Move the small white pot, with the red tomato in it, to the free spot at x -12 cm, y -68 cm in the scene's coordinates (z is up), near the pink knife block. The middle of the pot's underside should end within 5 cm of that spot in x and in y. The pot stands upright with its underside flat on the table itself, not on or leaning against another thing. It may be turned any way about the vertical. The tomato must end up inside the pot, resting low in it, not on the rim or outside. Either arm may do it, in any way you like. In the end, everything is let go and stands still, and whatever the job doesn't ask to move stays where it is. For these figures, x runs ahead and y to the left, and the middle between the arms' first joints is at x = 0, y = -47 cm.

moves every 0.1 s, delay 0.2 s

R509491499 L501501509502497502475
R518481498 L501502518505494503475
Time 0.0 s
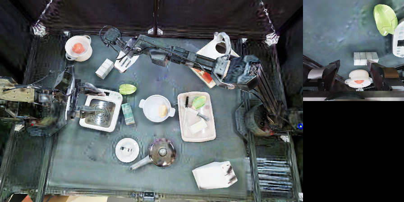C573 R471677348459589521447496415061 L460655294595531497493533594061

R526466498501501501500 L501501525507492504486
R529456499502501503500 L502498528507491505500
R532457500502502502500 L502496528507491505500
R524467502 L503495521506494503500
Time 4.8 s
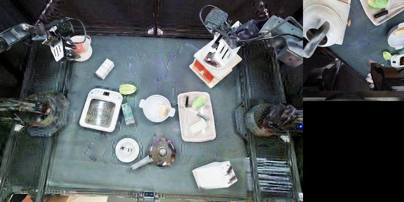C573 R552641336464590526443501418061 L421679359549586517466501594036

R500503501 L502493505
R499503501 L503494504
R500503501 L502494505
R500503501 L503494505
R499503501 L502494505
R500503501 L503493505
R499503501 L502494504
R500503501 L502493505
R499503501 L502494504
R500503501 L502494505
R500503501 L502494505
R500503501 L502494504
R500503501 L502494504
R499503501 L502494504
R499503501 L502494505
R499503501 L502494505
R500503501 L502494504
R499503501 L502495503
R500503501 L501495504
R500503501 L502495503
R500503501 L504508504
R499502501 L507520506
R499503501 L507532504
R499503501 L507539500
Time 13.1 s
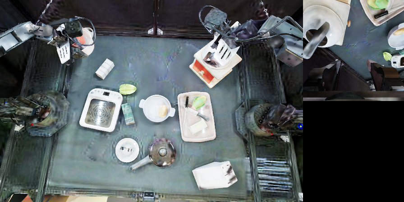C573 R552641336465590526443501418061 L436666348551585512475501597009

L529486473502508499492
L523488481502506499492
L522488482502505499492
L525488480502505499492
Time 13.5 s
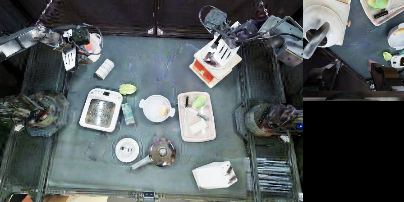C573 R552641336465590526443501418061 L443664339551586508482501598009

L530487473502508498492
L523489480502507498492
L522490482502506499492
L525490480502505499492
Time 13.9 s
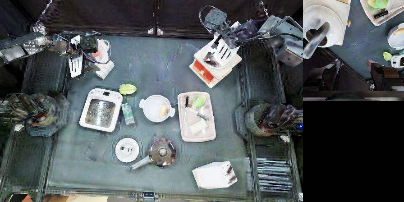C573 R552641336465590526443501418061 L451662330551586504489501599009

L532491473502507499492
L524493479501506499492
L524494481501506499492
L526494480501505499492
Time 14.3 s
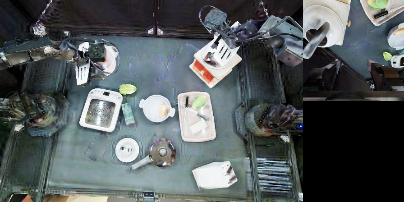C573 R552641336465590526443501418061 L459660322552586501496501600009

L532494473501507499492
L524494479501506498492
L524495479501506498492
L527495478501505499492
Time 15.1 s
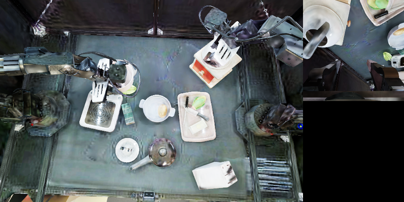C573 R552641336465590526443501418061 L475659305551586494509502600009

L532494472501507498492
L524494478501506498492
L524493478501506498492
L528493476501506498492
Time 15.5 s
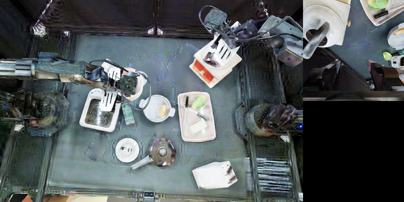C573 R552641336465590526443501418061 L483659297550586491516501599009

L531493471501507498492
L523493477500506498492
L523493478500505498492
L527493476500505498492
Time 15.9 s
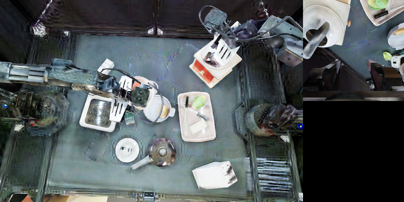C573 R552641336465590526443501418061 L491659288549586487524501597009

L531493470501507498492
L522492476501506498492
L522492477500505498492
L526492476500506498492
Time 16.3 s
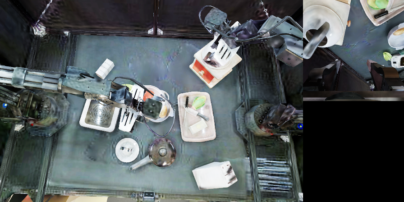C573 R552641336465590526443501418061 L499659280548586484530501595008

L531491471500507497492
L522491477500506497492
L522490476500506497492
L526490474500506497492
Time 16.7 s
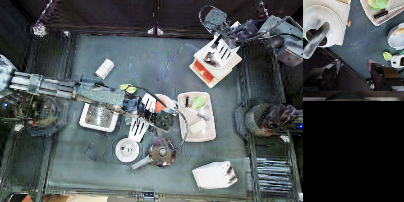C573 R552641336465590526443501418061 L507659272547586481536501593008

L530490469500507497492
L522490475500506497492
L522491476500507498492
L526492474501507497492
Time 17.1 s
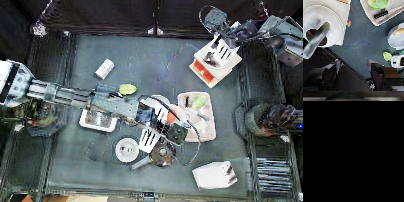C573 R552641336465590526443501418061 L515659263546586478542502591008

L530494471500508497492
L521492476500506497492
L520496477500505497492
L523501477500505497492
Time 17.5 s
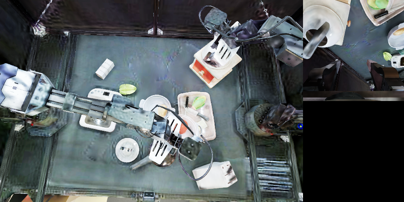C573 R552641336465590526443501418061 L524661255543586474548502587008

L527504473500506496492
L519498479500505496492
L516504482500503497492
L517510483500501496492
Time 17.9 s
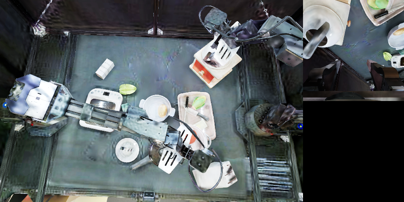C573 R552641336465590526443501418061 L531667247542587472553501585008

L518516484500500496492
L514507486499500496492
L511503489499500496492
L509502492499500496492
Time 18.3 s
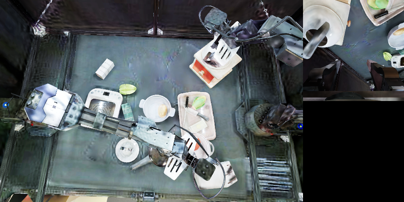C573 R552641336465590526443501418061 L535676242541587472554501584008

L508501493499500496492
L507498494499500496492
L505496494499501496492
L504494495499501496492
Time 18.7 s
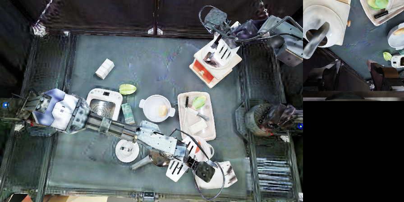C573 R552641336465590526443501418061 L537683240541587472554501584008

L504494494499501496492
L503496495
L501497495
L501497496
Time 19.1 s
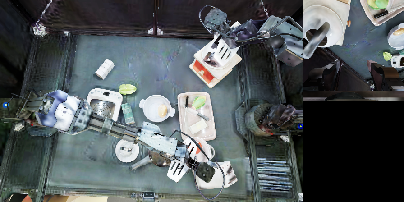C573 R552641336465590526443501418061 L539685240543586471554501584008

L501494496
L500491496
L501489497
L500488497
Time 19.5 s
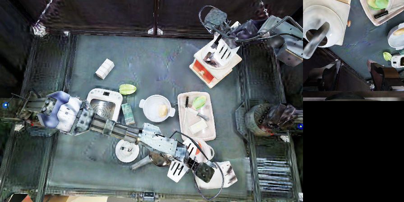C573 R552641336465590526443501418061 L539688239543586471554501584008

L500489497
L500488497
L500488497
L500488497
L500488497
L500488497
L500488497
L500488497
L501488497
L501488497
L501487498
L501487498
L501488498
L501487498
L501488498
L501489499
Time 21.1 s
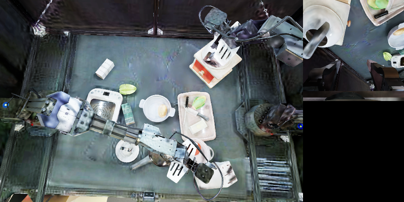C573 R552641336465590526443501418061 L539688238542586471554501584008

L502488500
L501492501
L501495500
L501495500
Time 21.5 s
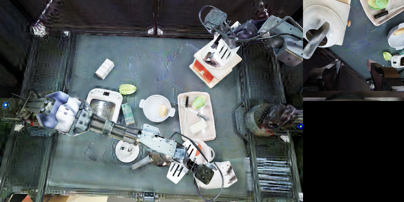C573 R552641336465590526443501418061 L539687238543585471555501584008

L501495500
L501495501
L501497500
L501500500
L501501500
L500504499
L499506498
L499507498
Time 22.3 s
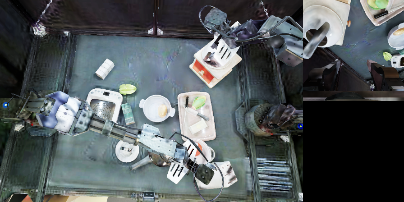C573 R552641336465590526443501418061 L539687238544585471555500584008

L499509499
L499511500
L499512501
L499514501
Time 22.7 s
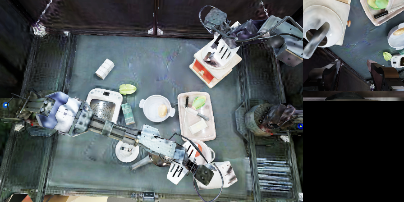C573 R552641336465590526443501418061 L539687237545584471555500584008

L499516501
L498518501
L497519500
L498521501501499503492
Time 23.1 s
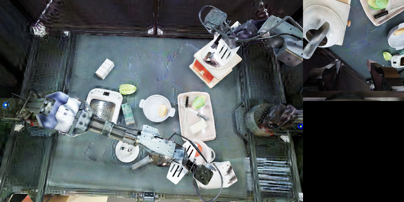C573 R552641336465590526443501418061 L540688237546584471555500584008

L498522501501499503492
L498522500
L498520501
L497521501
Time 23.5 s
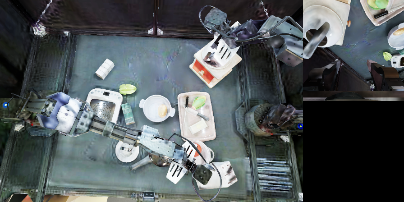C573 R552641336465590526443501418061 L540690237546584471555499584008

L497521501
L497521500500500503492
L497521500
L497521500
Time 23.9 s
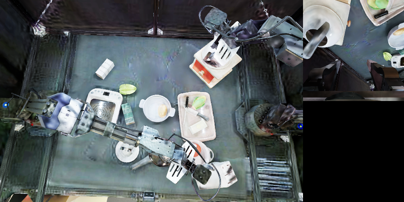C573 R552641336465590526443501418061 L540692237546584471555499584008

L497520501
L498519502
L497521502501499503492
L497521502
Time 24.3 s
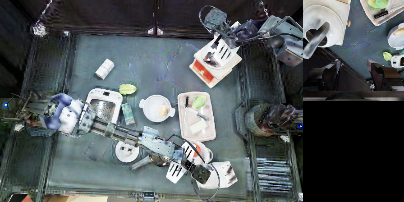C573 R552641336465590526443501418061 L540694237546584470555500584008

L497521501
L497521501
L496521501
L496521501
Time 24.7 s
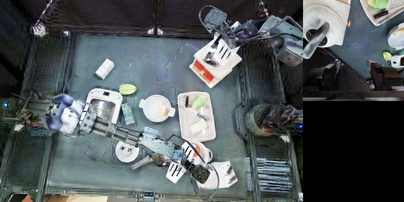C573 R552641336465590526443501418061 L540696237546584471555499584008

L496522501
L496523501501500503493
L495525501501500504492
L500500500500500500492
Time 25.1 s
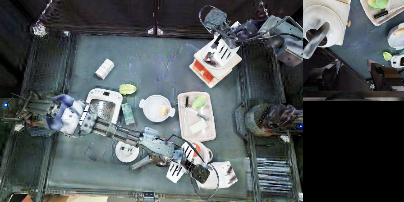C573 R552641336465590526443501418061 L540697237547583471554499584008

L500500500
hold
hold
L501500500
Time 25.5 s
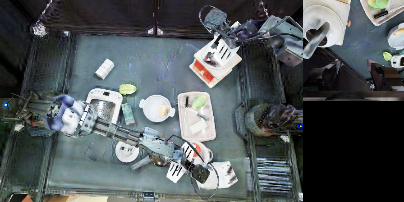C573 R552641336465590526443501418061 L541697237547583471555499584008

L503499501500500502492
L504499502501500503492
L506499503501499503492
L506506506500499503492
L506507506500499503492
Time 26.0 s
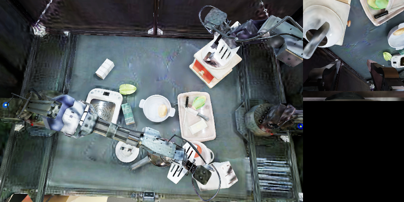C573 R552641336465590526443501418061 L541695237546584471555499583008

L506507508
L505507509
L505508509
L505508509
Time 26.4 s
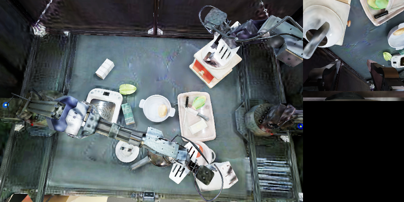C573 R552641336465590526443501418061 L542694237544585471556500583008

L503508507
L503507506
L503507505
L502507504
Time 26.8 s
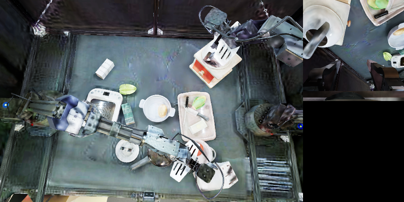C573 R552641336465590526443501418061 L543695238544585471555500583008

L502507504
L503507505
L502507504
L502508504
L502507504
L502507504
L502507504
L502508504
L502507504
L502506504
L502505504
L503505504
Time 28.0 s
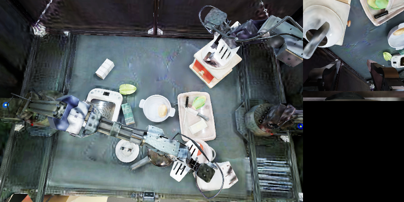C573 R552641336465590526443501418061 L543695238544585471555500583008

L502505505
L502505505
L502505504
L502504504
L502505505
L502504504
L502505504
L502504505
L502504504
L501504501
L499506498500500501493
L499506499
L498507497
L498507497500501501493
L498508496
L498509498
L498510497
L497514499
L497514499501500502493
L496516499501500503493
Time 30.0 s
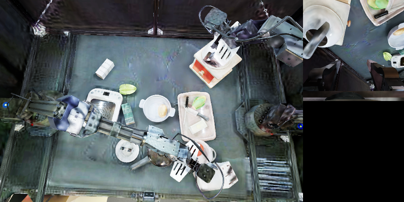C573 R552641336465590526443501418061 L543695238544585470556500583008

L496515499501500503493
L497511500
L498508500
L498508500
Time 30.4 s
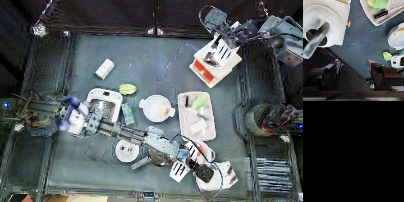C573 R552641336465590526443501418061 L543697238543585470556500583008

L498507500
L499508500
L499508500
L498509500
L499507500
L499507500
L498507500
L498507500
L499507500
L499507500
L498507500
L499507500
L499507500
L499507500
L499507500
L499507500
L498507500
L499506500
L499506500
L499507500
L498507500
L499503499
L500500499
L500498499500500500493
L500497499
L503497498
L505497497
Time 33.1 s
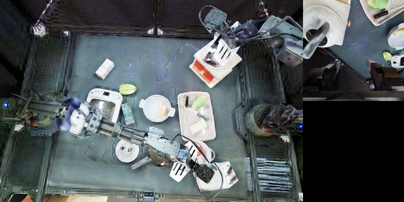C573 R552641336465590526443501418061 L542697238542586471556501583008

L507498496
L507499496
L505498496
L503497497
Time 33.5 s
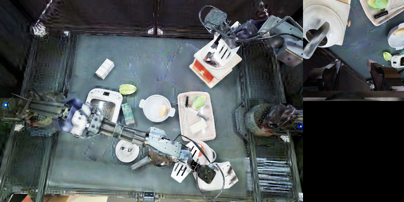C573 R552641336465590526443501418061 L544697237542586471556501583008

L499494498
L496494499
L495493499
L493492500
